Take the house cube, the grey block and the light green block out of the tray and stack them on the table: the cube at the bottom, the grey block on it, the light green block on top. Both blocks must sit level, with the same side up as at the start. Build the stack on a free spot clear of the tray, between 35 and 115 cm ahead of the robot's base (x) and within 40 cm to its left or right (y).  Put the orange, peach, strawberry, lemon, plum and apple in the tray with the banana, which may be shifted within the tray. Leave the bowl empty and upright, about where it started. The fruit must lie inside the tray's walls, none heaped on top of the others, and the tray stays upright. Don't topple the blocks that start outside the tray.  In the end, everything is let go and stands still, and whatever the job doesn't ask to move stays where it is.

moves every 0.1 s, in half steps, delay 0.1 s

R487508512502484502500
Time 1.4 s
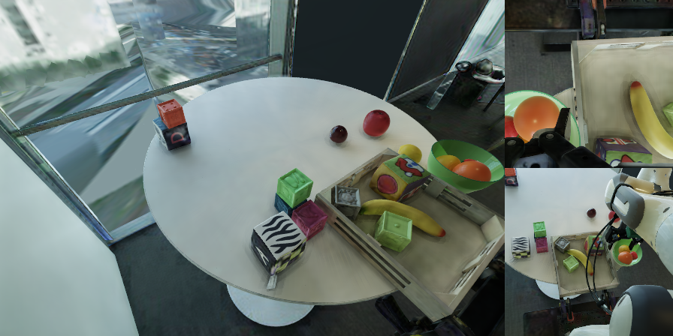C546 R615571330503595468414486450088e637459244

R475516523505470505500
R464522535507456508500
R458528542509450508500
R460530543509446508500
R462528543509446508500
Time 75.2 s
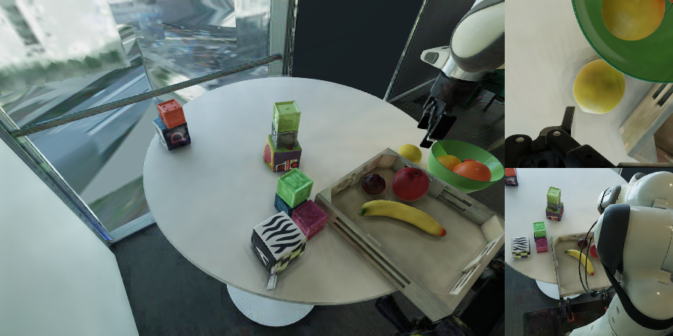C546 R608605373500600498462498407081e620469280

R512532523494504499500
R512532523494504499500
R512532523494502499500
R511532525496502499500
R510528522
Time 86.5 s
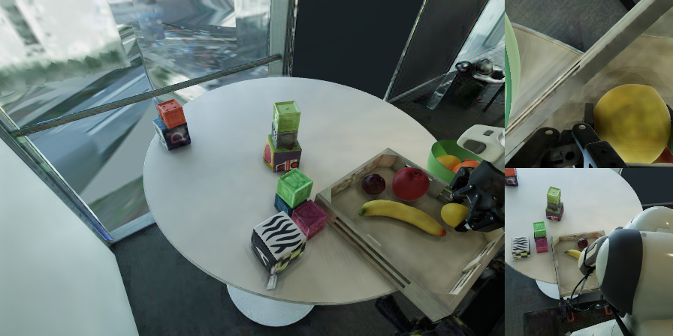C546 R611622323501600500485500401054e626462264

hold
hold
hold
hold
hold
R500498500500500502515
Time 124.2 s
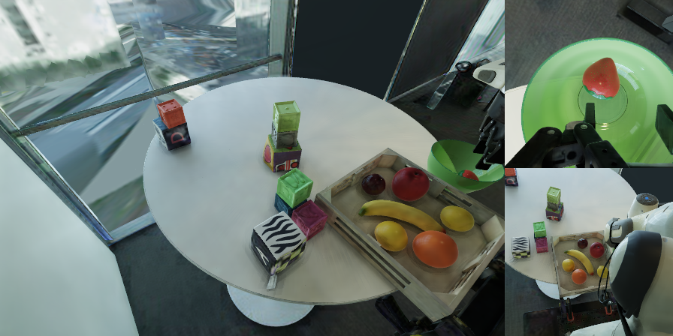C546 R630602350516599499458506410052e631461262

R520498523503492495500
R520496521503494496500
R519498518503494496500
R514498513
R507500506
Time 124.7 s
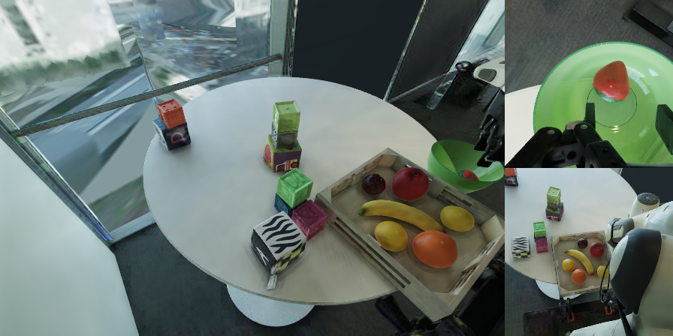C546 R632602353517598501460508409052e631461263

hold
hold
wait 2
R494510507497502505500
R491520514496504511500
R493534515496504509500
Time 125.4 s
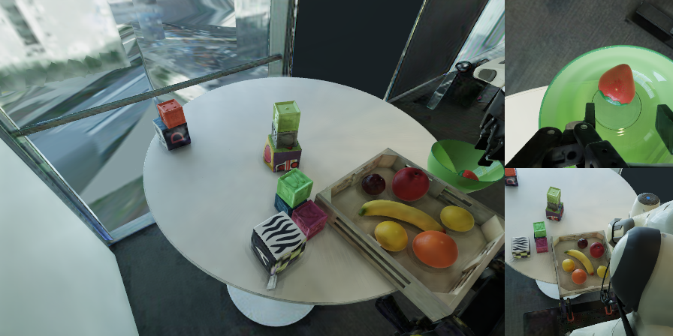C546 R633602354517598501461508408052e631462264

R497544514496504507500
R500550508497504504500
R501552504
R501550504
R501550504
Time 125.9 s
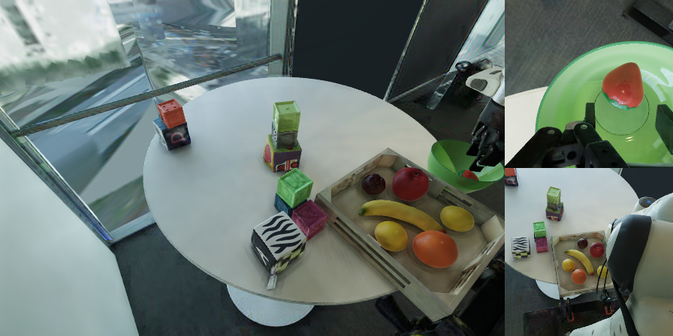C546 R633610355515599500461506408052e627464271

R499548504
R500548502
R496534501
R496532501
R495528503
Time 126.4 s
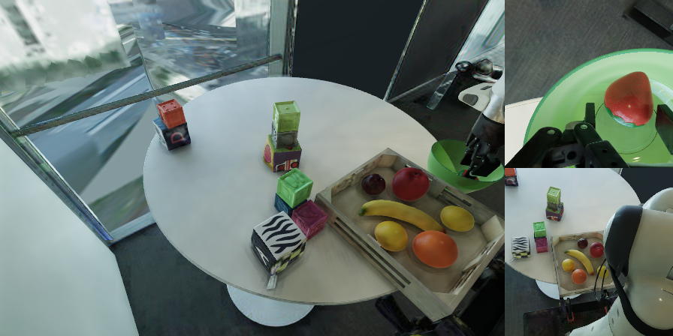C546 R634617355516599500461506408052e625467277

R495526503501504504500
R495520503501504504500
R495518503
R497520504
R498520502
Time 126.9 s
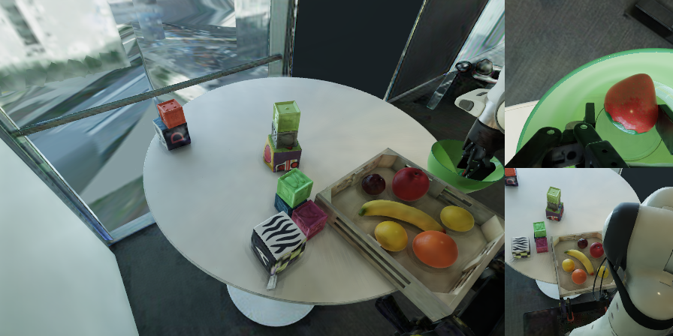C546 R634621355515599500461506408052e623469280

R495514495
R494508489
R492504490499504504500
R492502490499504506500
R492500490499504506500
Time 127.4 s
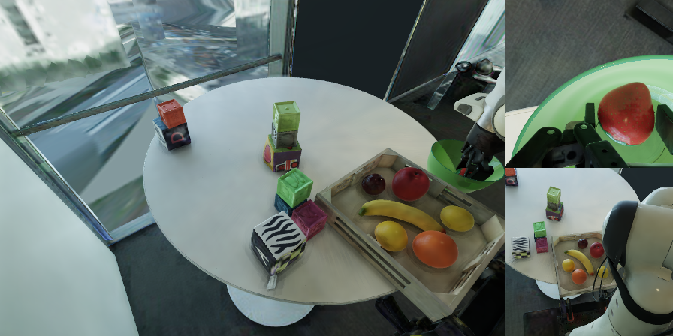C546 R635623355516599500461506408052e623470282

R492500490499504504500
R491500492
R491500492
R491500492
R493500492
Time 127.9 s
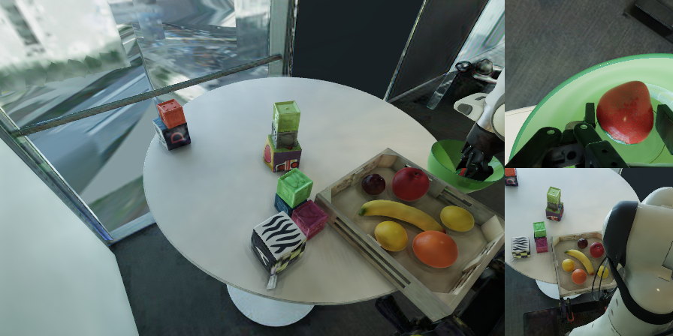C546 R635623355515599500460506409052e623470282

R497500493
R499498496
R500498498
hold
hold
R500496500500500502460
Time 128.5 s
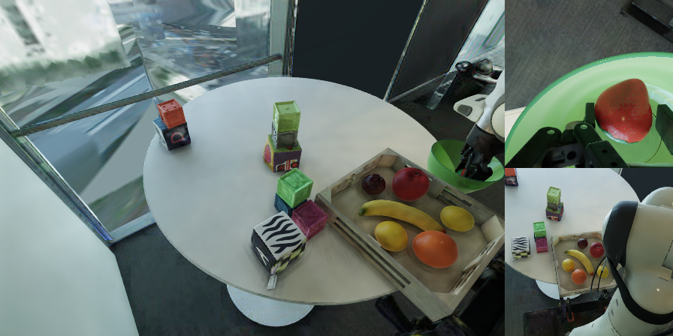C546 R634624354514599499459505409052e623470282

R498496500500500502460
R500496500500500500460
R500496498500500500460
R499474494500500500460
R501450488500500500460
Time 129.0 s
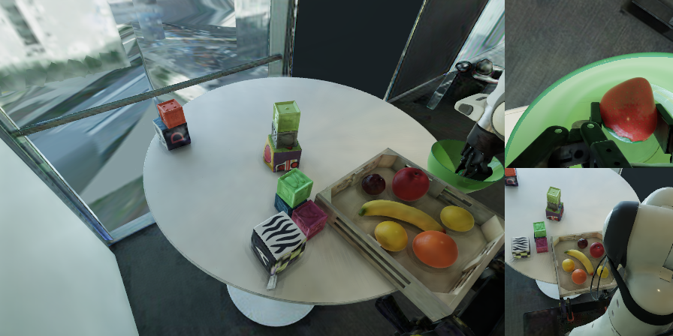C546 R634623354513599500459505409044e624469280

R497410487
R495376487498502500490
R465366480500506500490
R436370474500510502490
R414402470500512502490
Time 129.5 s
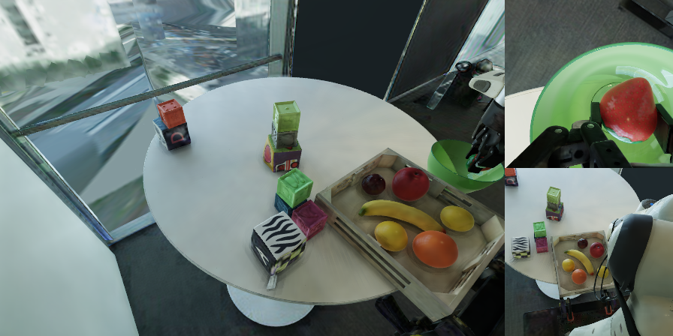C546 R630605354510599500458504409044e629463267

R407432466500512500490
R412458469498512498490
R416476470498512498490
R416484474498512498490
R415486476498512498490
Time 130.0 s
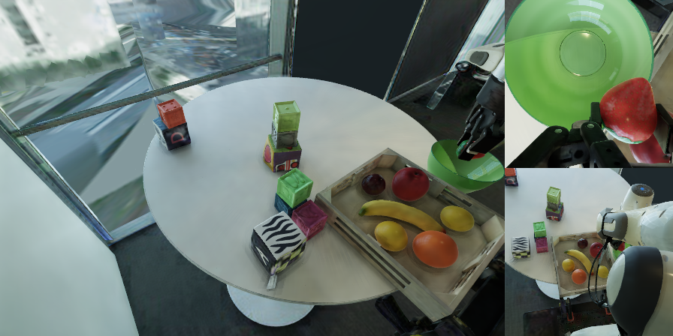C546 R614595350507600501454504411044e632460256

R411490475496512499490
R407492476496514499490
R406494478498514500490
R404498482498514500490
R403502486498514502490
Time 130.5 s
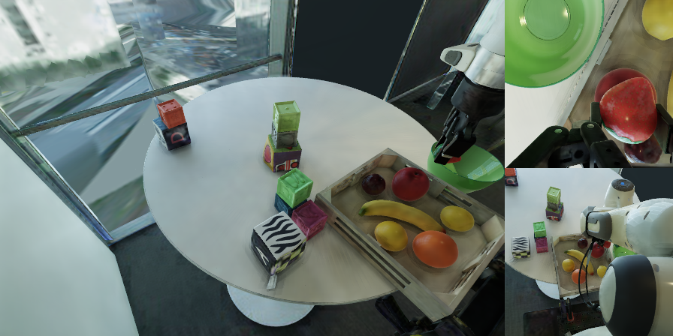C546 R597593345506600501451504413044e630460254

R404506490496514501490
R403514494496514499490
R400524497496516499490
R400530499496514497490
R399540503496514497490
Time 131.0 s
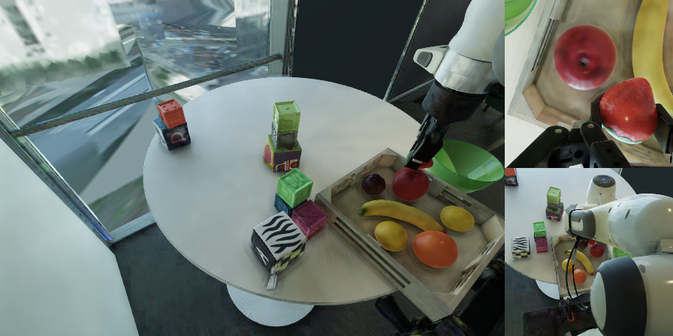C546 R579593341503600500446502416044e626460256

R398546507498514500490
R400550510500514500490
R406564509500514500490
R411574506500514500490
R416580503500514500490
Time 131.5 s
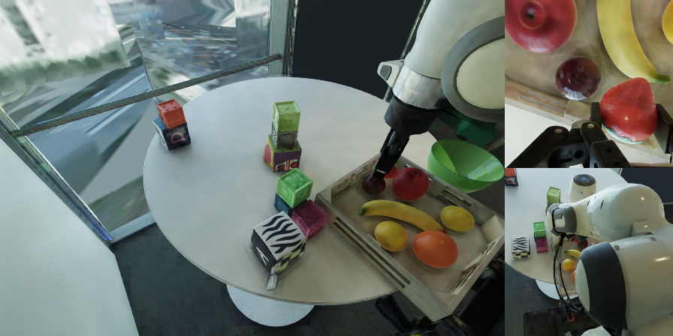C546 R563600339501600500442501418044e618463262

R431588506500514500490
R445590507500514500490
R461578510498512500490
R473572511498510498490
R477562512500508498490
